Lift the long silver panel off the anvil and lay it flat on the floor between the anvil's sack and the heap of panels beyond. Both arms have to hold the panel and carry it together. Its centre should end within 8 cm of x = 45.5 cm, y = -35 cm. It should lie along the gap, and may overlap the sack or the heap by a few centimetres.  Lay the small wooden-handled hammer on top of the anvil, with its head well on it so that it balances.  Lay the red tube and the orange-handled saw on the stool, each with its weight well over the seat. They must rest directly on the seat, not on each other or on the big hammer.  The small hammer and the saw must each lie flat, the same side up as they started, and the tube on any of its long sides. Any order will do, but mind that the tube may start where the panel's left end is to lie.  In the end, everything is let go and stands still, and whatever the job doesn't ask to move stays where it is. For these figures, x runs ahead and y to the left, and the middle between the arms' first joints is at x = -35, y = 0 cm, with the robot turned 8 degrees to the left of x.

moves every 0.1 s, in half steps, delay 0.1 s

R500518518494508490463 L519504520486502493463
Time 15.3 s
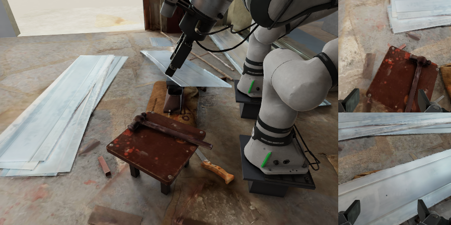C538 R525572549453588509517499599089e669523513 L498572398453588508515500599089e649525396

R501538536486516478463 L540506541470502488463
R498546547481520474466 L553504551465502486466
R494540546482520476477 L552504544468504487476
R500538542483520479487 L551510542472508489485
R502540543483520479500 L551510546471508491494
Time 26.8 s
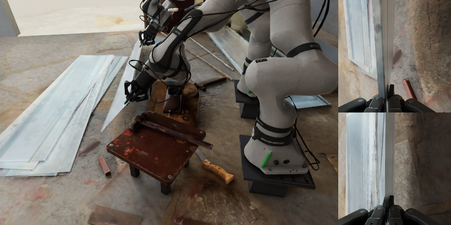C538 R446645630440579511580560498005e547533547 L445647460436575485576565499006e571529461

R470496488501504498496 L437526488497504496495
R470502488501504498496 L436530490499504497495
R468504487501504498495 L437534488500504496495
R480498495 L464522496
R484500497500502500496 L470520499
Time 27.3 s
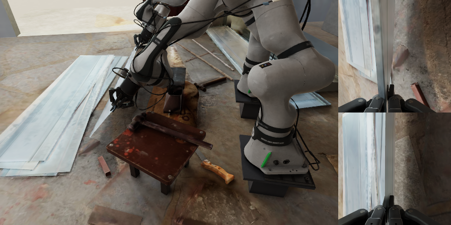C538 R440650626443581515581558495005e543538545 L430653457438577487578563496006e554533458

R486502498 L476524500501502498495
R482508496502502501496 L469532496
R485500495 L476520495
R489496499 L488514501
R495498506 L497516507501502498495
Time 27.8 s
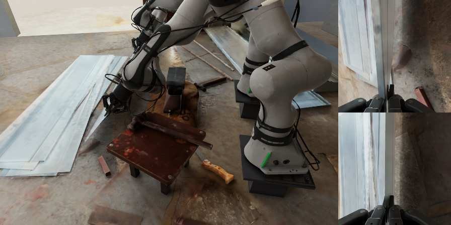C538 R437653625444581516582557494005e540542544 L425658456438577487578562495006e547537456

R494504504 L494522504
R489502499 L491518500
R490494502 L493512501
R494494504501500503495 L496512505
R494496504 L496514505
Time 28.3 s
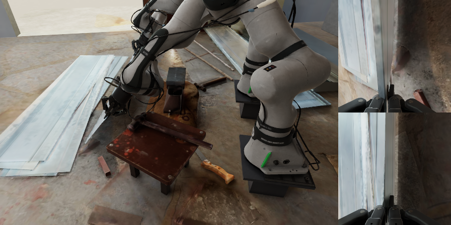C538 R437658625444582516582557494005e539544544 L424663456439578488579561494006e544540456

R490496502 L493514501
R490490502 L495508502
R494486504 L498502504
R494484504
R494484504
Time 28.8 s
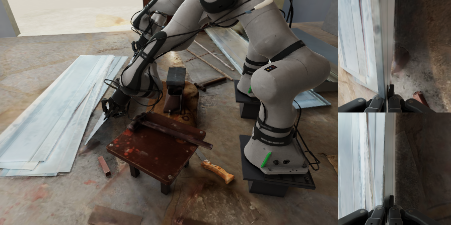C538 R437659625444582517582557493005e539545545 L423664456438578488579561494006e543542456

R494484504
R494484504
R497486501
R500492500
R501496498
hold
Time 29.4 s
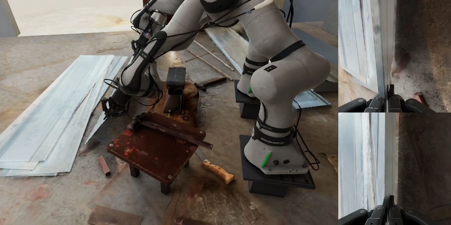C538 R436658625444581517581558494005e539545545 L423664456438578488579561495006e543541456

hold
hold
hold
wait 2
L500500500500500500535
L502500501500500500535
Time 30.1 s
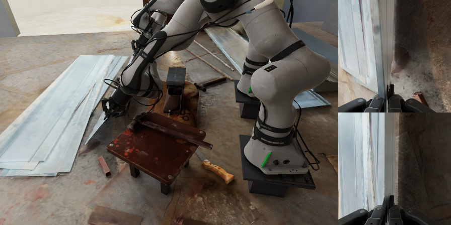C538 R436657625443581516581558494005e539544545 L423664456439578488579561494009e543541456

L502496501502500501532
L502494505502502501523
R501504498 L518476504502500501514
L532460508500500500505
R516516499502500510540 L544448510
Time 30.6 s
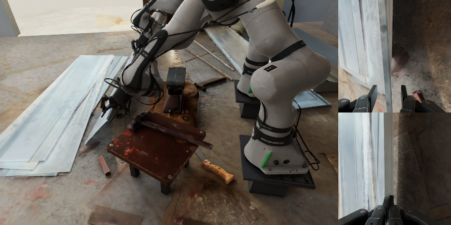C538 R436657625443581516581558494004e540544546 L426660456439578489579561495040e546538456

R521518499501500512540 L529470505
R533524500500500518540 L523474502500498500500
R521518497500498513538 L511486501
R531536495502500510528 L528470506500496500526
R537548493502500505519 L536464508501496498526
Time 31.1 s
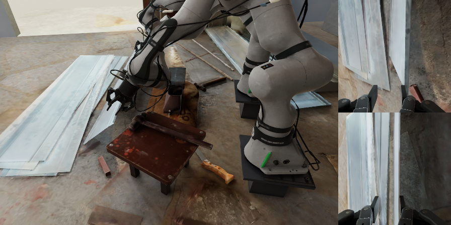C538 R442662625434573517573568494046e543543552 L433653457440579487580560495043e555530455

R537560493501500503509 L549458510499494497523
R531562495 L550460506498492495515
R526564497 L552468507498488495506
R524562496 L553472509499486493500
R521564497 L557478507498486490500
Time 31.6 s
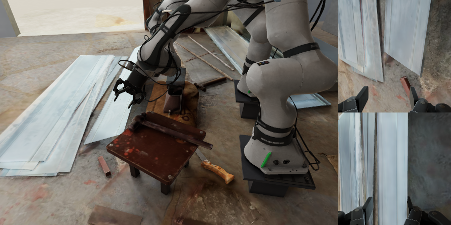C538 R451676624433572518573568494055e542548554 L446645459445582481583556501067e567521453

R519566498 L557484507496484489500
R514566498 L557492505496484489500
R510568498 L558496508494486490500
R505554498 L559500506495488491500
R503544499 L557502505494490493500
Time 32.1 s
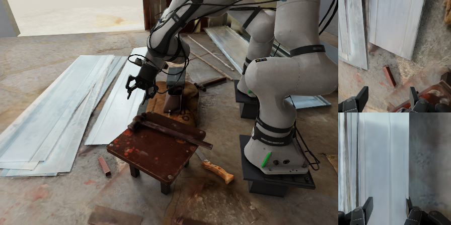C538 R455692624433572518573568494055e539556556 L462643461457585471588547510067e576516450

R502528501 L557506505494490493500
R500522500 L557508505494490493500
R515514496 L557508507494492493500
R530508492 L557510505494492495500
R553506485 L556512504494492495500
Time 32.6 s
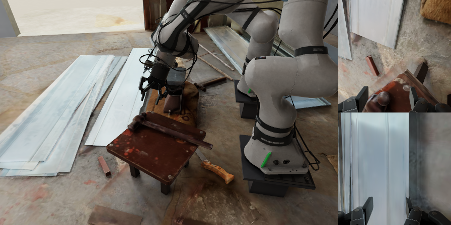C538 R456696624433572518572569495055e539558556 L478646461466586462590542514067e583515449

R567508480 L556514504494492495500
R564490481 L553516501494490495500
R560470486 L554518499494490495500
R559460492497500496500 L554518499494492495500
R565470493496500494500 L553520496494492495500
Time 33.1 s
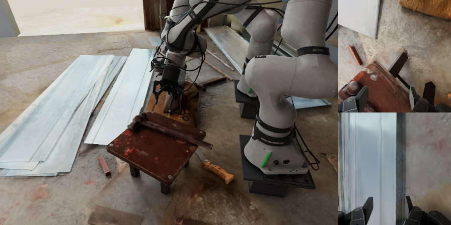C538 R470689621433572518572569494055e543548556 L493651461474585454591537518067e588515450

R570486502493500492515 L553522496495490496500
R571494509492502489515 L551522495495490496500
R573502510488506488513 L550522493495490496500
R573506504484510486500 L551524491495490496500
R574510488483514485500 L551526491495490496500
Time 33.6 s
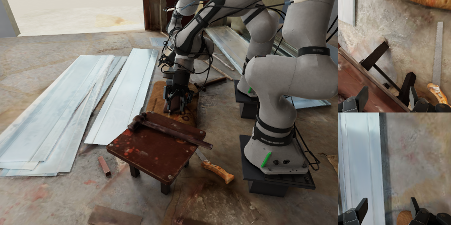C538 R487685624440578515577562485070e549538558 L507656458484584448591533524067e591516451

R573508481483516485500 L551526491495490496500
R573508472480518486500 L549524490495490496500
R571508471479520488500 L549526490495490496500
R571510471481520489500 L548526487495490496500
R572510470482520487500 L548528487495490497500
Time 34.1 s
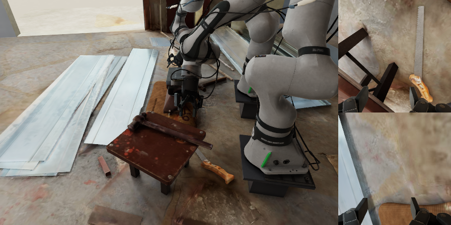C538 R504686620450586512578550462070e554532558 L521663454493581442591529530067e593518453

R571508467480518486500 L548528487497490496500
R570506469482516487500 L548528487497490496500
R572508470483516485500 L547528485495488496500e512516517
R574510470483514483500 L544530485495488496500
R569510471486512482500 L546532486497490496500
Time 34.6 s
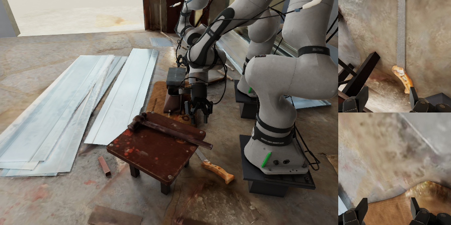C538 R521687613462592505575534443070e558527558 L535670449503579438589527538067e595520455

R570508473489512481500 L547530485498490495500
R574510473489512481500 L544530481498488495500
R572508474488512483500 L542532482495488496500
R573506477488514488500 L542534480495490496500
R573506477487516490500 L544534481497490496500
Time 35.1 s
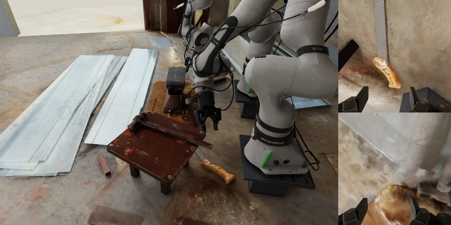C538 R537688607475597500570519431070e561524558 L548677443513576436586523545067e596524459

R574506475486518491500 L540536477497490496500e508526521
R572506474486518493500 L535536472497490496500e505528522
R564504477487518494500 L528538473497492496500
R556504480488514497500 L520532476499494497500
R544504481490510498500 L509526480501494498500
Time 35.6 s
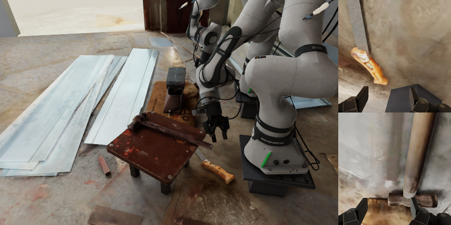C538 R553688603478597494559508419070e565522559 L557685436521573435583522551067e596530463

R528504487493506497500 L504516491
R525502490495506497500 L500514491
R523502489495508497500 L496512489e512518512
R528504487495506497500 L494514484499498502500e511522514
R525504490495504497500 L492514489
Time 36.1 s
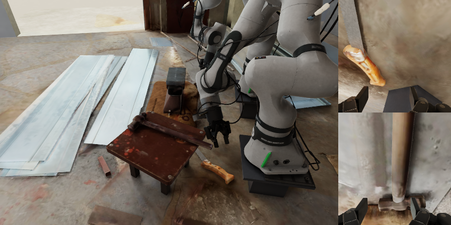C538 R559688601479597491553504415070e567521560 L558688432523572435582521553067e595532465

R520504490495504497500 L494512495
R520504490495504497500 L496510494
R522502491494504499500 L495512491502498501500
R520502490494504499500 L495510491
R515502492 L495508497e509514509
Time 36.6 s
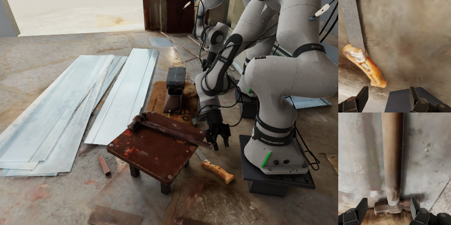C538 R562688600478597488550501413070e568521561 L558689430524572435582521553067e596535467

R510504494 L496506500e513512506
R506504492 L496504503
R508504493 L496502503
R508504493 L495502502
R507504494 L495502502
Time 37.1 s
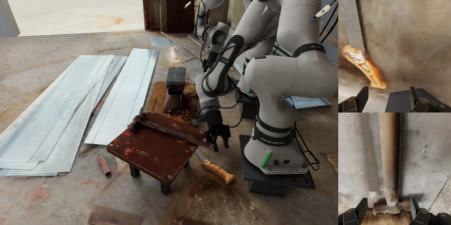C538 R563688599478597488550500413070e568520561 L558690429523572435582521553067e597536467

R504504497
R503502499
R503502499
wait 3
R496516498 L488510483
R491530496 L478520467
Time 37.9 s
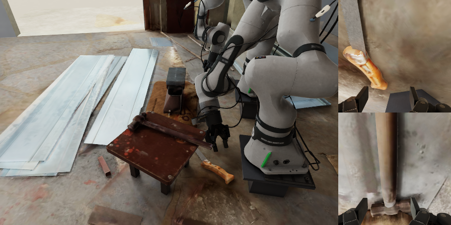C538 R563689599479597487550499413070e567522562 L557690429523573435582521553067e596537468

R487540494 L471526458
R486538496502498501500 L474524461
R489530499 L478518467e490532517
R492526498 L481516469e497532516
R492522498 L485512475
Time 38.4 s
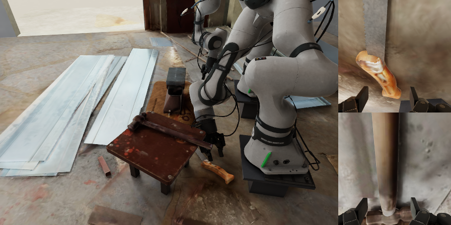C538 R561698597480597487551499414070e562528565 L550696418524573435582521554067e591544472

R494518499 L492512483
R496510500e497508505 L499508493e483504503
R498508499 L499510493
R496508500 L498510495
R496512498 L497512492
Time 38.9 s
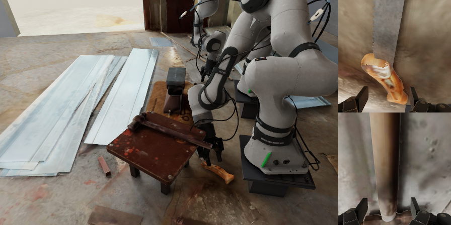C538 R560701597479597487551500414070e560531566 L548698416523573435582521553067e590547474

R496512498 L498514490
R497506501e498506504 L500510496e489508504
R497506501 L500508496
R497506501500498500500 L501506498
R498506499500498500460 L500506496498500499460
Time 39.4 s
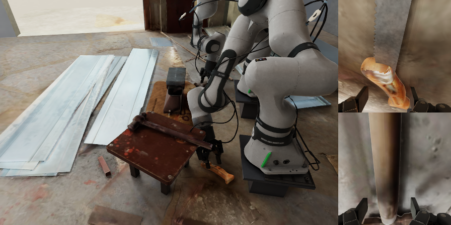C538 R559703597480597487551500414070e559533567 L548700414523573435582521553067e588549475

R496504498500500500460 L501506498500500500460
R498500499500500500460 L502504501501500498460
R498500499500500500460 L502502501501500498460
R498500499502500501460 L502500501500500500460e504504502
R498500499500500500464 L501502503500500500460
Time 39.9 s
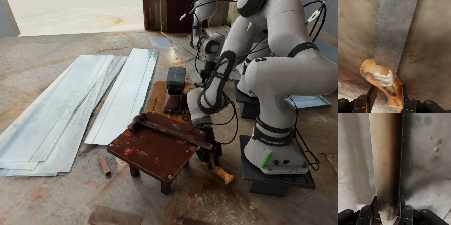C538 R559703597480597487552500414033e559534567 L548701413524572435582521553043e587550475

R499500497500500500467 L502502501500500500460
R499500497500500500467 L502502501500500500460
R499500497500500500467
hold
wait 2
R499478497 L507480523
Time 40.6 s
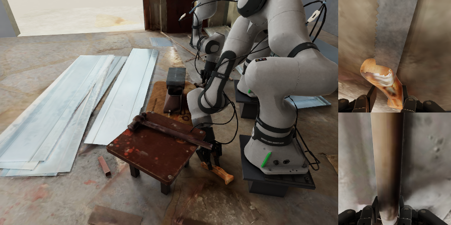C538 R559703597480597488551500414033e560532566 L548701413524572435582521553043e589549474

R497456496499498502490 L513456544
R494438499498498504490 L516446560503504499460
R492436503500498504490 L515452553503506499460
R491442496498494504490 L503458555508512502460e545454470
R488442492496492505490 L500452575513516501490e546444462
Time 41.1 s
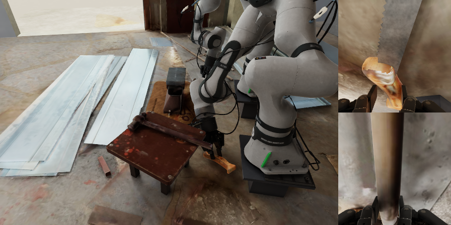C538 R557692595478597486554500416033e566522561 L551691422523572435584520551042e596538468

R478428490494490508490 L489434603522524504490
R476418486495488511490 L489420594522526501463
R472416480494486513490 L473406543516522499470
R465420475493484514490 L465404541518518500477
R500500500500500500490 L500500500500500500482
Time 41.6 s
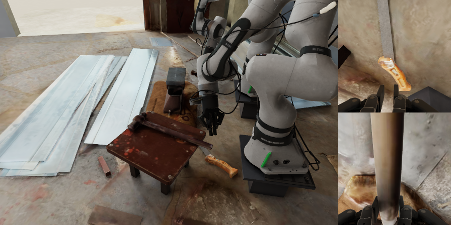C538 R550673590471593477565502424033e576511553 L545672444508584447593512535009e603522455

R500500500500500500490 L500500500500500500491
R502506496 L487506499498506504500
R478474499497498505490 L492472521507502499500
R498484510 L509490491
R508502502 L493504488
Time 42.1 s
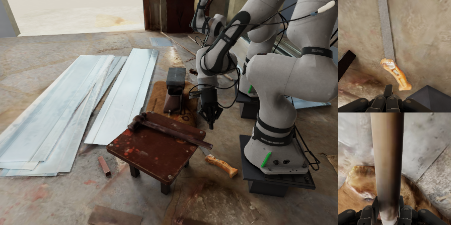C538 R550674589471593477565502424033e578509551 L545672445509585447593512534001e602518451

R500498504
R496494509
R500496504
hold
hold
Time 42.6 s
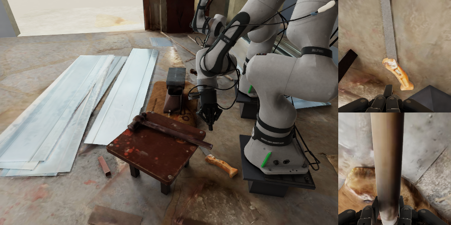C538 R550674590471593477565502424033e578509551 L545672444508584447593512534001e602518452

hold
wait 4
R489476490498496504490 L511514492498490499540
R478450481496494505490 L518528484499482497540
R472434476495494506490 L518538480498478495540
R474438475496492505490 L515540483500480496540
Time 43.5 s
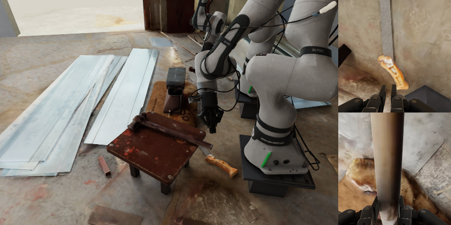C538 R545665587469591474567502426033e584506547 L548676441516584448589511544021e600521454

R479448475494490504490 L518538486500480496540
R473446476494490504490 L521538483499480497536
R472444476496490505490 L518538484499480497527
R473446472496490503490 L518540484500480496519
R472454465500486500490 L515534487500482496510
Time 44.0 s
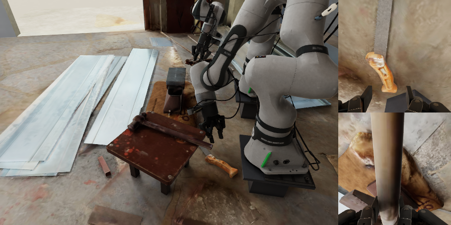C538 R539651580468589467574502433033e596500538 L554684437528583451579509560065e595527461

R467458462503482499490 L512530488500486496500
R461470455506478496490 L510522494499490497500
R460476453507476494490 L509518495499492497500
R458482454509478495490 L505512498
R456482457509478495490 L504508500501496498500
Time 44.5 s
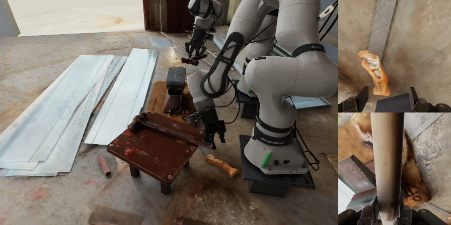C538 R530643568478591466587502450033e603498531 L556689434534582453574508567066e591531465

R453482458509480495490 L503506499
R453482458510480494490 L501506498e506510507
R452482456511480496490 L501504498e508510506
R452484456511480496490
R452494456509478495490
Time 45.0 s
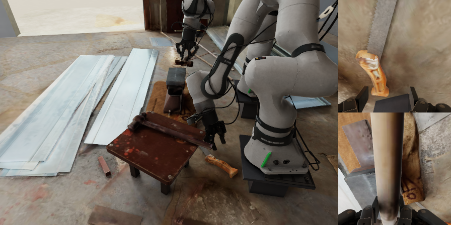C538 R518639556488595471595502468033e601497528 L556690434535582454573508568066e591532465

R450502456509478495490
R469506477504488497490
R476518484504492497490
R479526488505492498490
R470532479505490498490
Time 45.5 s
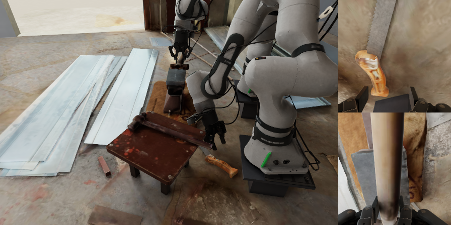C538 R512641548495597475598500482033e596498527 L556690434535582454573507568066e591532465

R477518487
R492512498
R495514502
R493522497
R489522495502498501490
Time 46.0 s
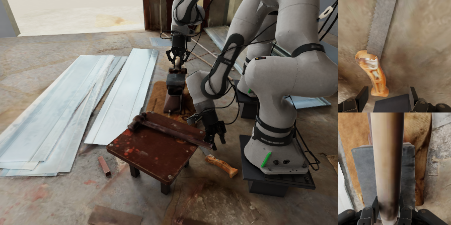C538 R510646547496597476599500484033e590499528 L556690434535582454573507568066e591532466

R489516495
R491514496
R492516498
R492516498
R490508498
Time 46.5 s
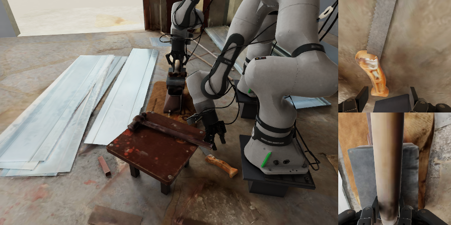C538 R509650546497597477599500484033e587500529 L556690434535582454573507568066e591532466

R492504498
R492504498
R492504498
R492504498
R496504498
R498502499
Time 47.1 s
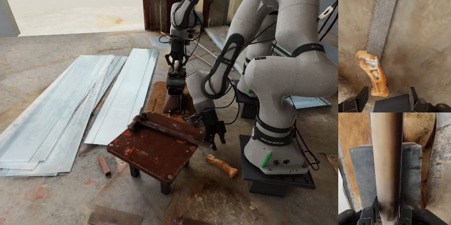C538 R508650546496597476599500484033e586501529 L556690434535582454573507568066e591532466

hold
hold
hold
hold
R500500500500498500522 L494508489
R500498500500498500522 L491518478
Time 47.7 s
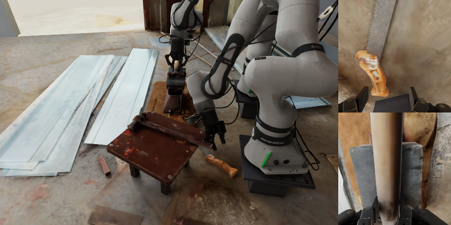C538 R508650546496597476599500485033e586501529 L556690434535581454573507568066e591533466

R501498503500500500522 L487524472
R504496502498500499514 L488524474
R504474506498500499505 L489520477
R504452511 L490522475e492528516
R507438514 L495526478e496532518
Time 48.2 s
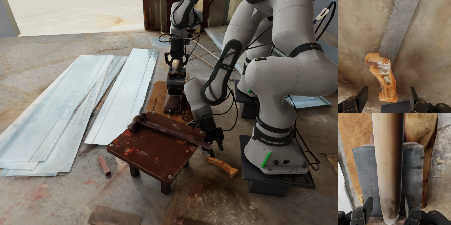C538 R507646547495597476599501485054e588500529 L553695426535581454573507568066e588539470

R511444514 L500530480
R509454513 L505528485
R508460511 L503524488
R507466508 L503520493e504526511
R506482505 L504514497e515520509
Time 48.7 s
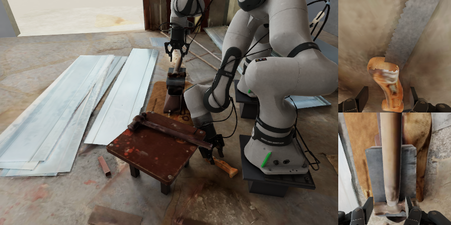C538 R508634549495597476599501485054e597498527 L553701422535581454573507568066e587545473

R506486505 L503506499500500500460
R506484505 L502500501500500500460
R506480505 L500498500500500500460
R508480506 L502500501500500500460
R508486506 L502500501500500500460e514508502
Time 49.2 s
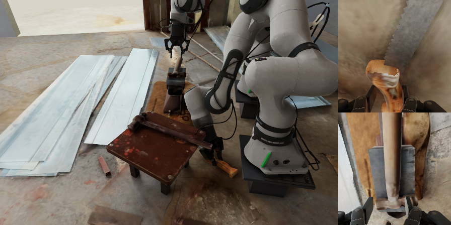C538 R508630550495597476599501485054e600497526 L554702422535581454573508568042e589548474

R506484505 L500500500500500500460e518510504
R507484503 L501502498500500500460
R507490503 L500502500500500500460
R505496503
R505500503
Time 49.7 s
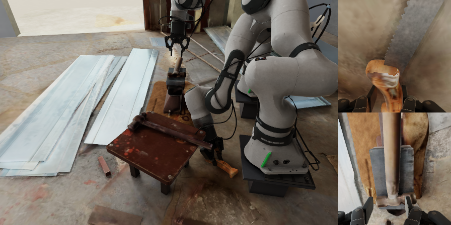C538 R508628551495597476599501485054e602497526 L554702422535581454573507568042e591549474

R505500503
R505500503
R505500503
hold
hold
